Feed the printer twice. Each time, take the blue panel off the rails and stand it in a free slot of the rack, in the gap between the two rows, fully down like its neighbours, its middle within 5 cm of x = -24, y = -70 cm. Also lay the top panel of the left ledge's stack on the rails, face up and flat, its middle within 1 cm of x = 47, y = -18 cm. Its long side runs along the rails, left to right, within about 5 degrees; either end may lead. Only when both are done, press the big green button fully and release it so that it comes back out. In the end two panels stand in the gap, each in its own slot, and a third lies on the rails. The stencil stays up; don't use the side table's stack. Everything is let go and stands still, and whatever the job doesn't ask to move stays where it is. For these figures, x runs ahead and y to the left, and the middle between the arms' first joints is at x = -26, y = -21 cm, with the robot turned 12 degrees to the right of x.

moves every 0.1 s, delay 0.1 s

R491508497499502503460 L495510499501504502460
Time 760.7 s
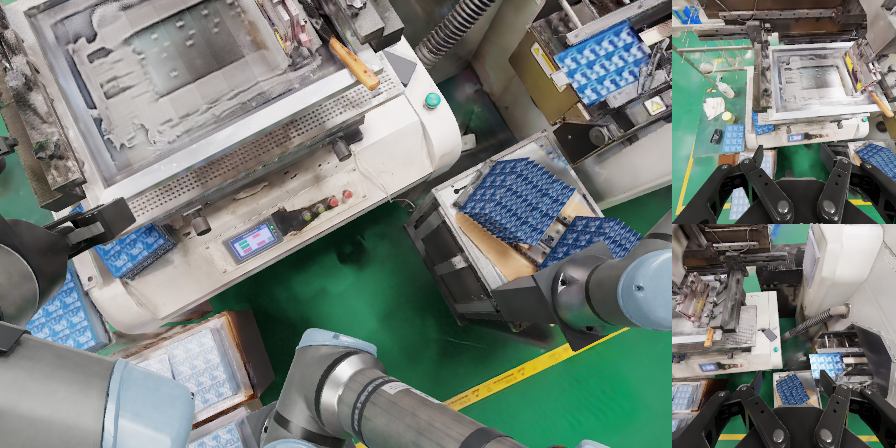C579 R593613349479587544590500543088 L428614271482589542591499541088

R482516494499504505460 L490521497501508504460
R463532489497507510460 L479542494503517509460
R447545484497510514490 L470560491504524513490
R433556479495513518460 L462576489505531517460
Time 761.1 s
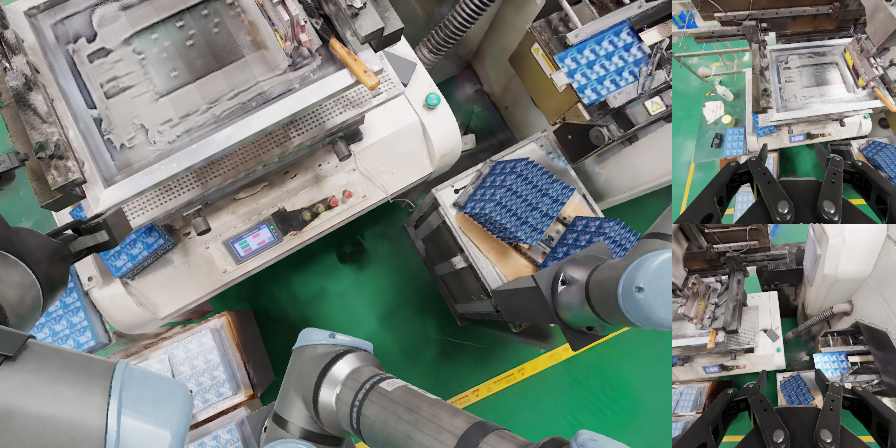C579 R589617348477587543592504540069 L426619270482588544594502535069

R423564476495515521464 L457587487506535520460
R418569474494516522478 L454593487507537521460
R415571473494517523479 L453597486508538522460
R414573472494517523486 L453599486508538523460
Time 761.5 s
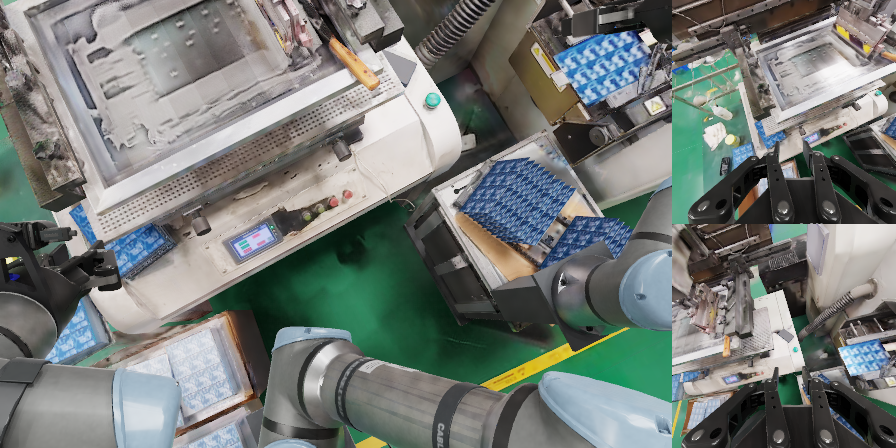C579 R572631342469585543594520529035 L416639267483583552598516508034

R414573472493518523500 L453600486509538523474
R414573472493518523500 L455601485509538524488
R413573471493518523500 L456601485509539525493
R412571472493519523500 L457601484510539525500
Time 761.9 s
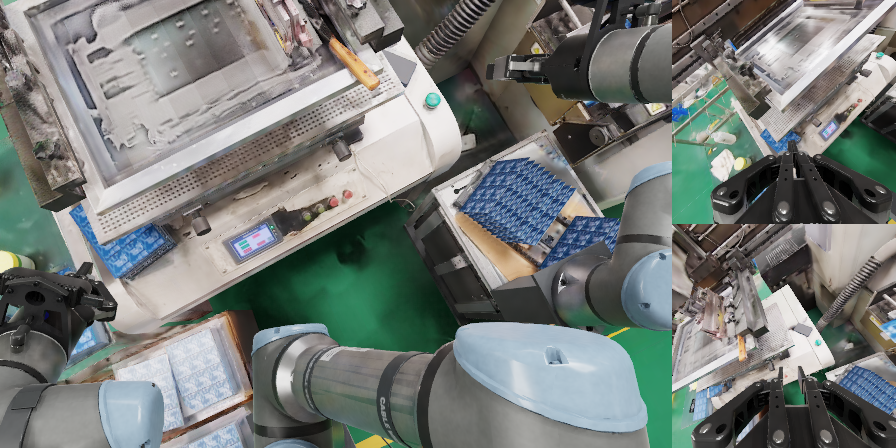C579 R551649335459581543591539513026 L404663263486577562591534478002

R411570472493519524500 L457601482510539525500
R410568474494519524500 L457601482511539524500
R409566476494519525500 L457601481511539524500
R407564480495520525500 L458602486511539525500
